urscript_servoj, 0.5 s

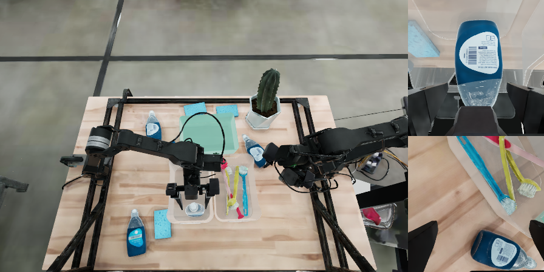R joints 11 62 54 -63 -1 -46, -44 -234 170, -7 34 -94, 54 80 25, 79. L joints -3 121 89 -56 47 83, -148 57 111, -74 -2 -68, 4 -100 -1, 79. Camera -255 13 928, 42 1 -91, 0 -100 -1
servoj([0.1959, 1.0783, 0.9457, -1.0933, -0.0093, -0.8110]) # right
rq_move(2) # right
servoj([-0.0466, 2.1040, 1.5617, -0.9814, 0.8187, 1.4409]) # left
rq_move(3) # left

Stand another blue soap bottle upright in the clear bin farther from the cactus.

servoj([0.2136, 1.9021, 1.4761, -1.2166, 0.7908, 1.0316]) # left
rq_move(0) # left
